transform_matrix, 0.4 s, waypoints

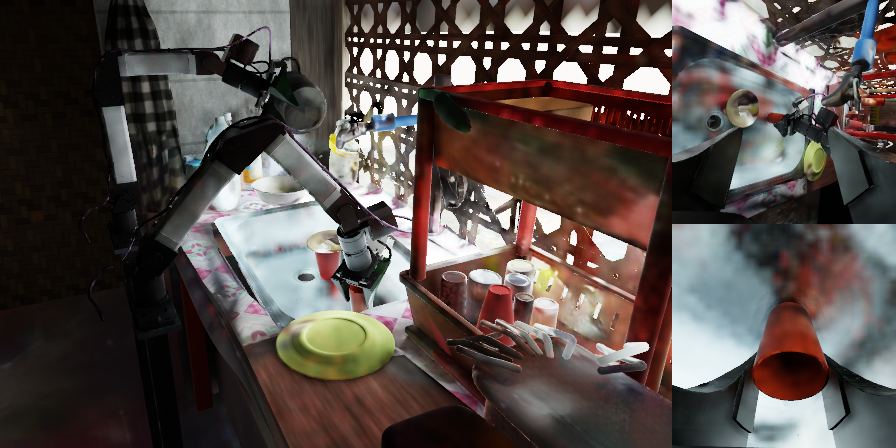R 448 -281 -64, 36 20 -91, 48 -88 -1, 54. L 436 90 308, 80 -39 -46, 9 -67 73, 86. Camera -86 -1213 550, 42 83 -37, 89 -45 0
right matrix: 0.804 0.476 0.356 0.448 0.430 -0.880 0.203 -0.281 0.410 -0.009 -0.912 -0.064; gripper: 0.054
left matrix: 0.592 0.092 0.801 0.436 0.628 -0.675 -0.387 0.090 0.505 0.732 -0.457 0.308; gripper: 0.086

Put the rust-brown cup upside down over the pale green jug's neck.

right gripper: 0.014
left matrix: 0.683 0.350 0.641 0.369 0.726 -0.232 -0.647 0.047 -0.078 0.907 -0.413 0.277; gripper: 0.087
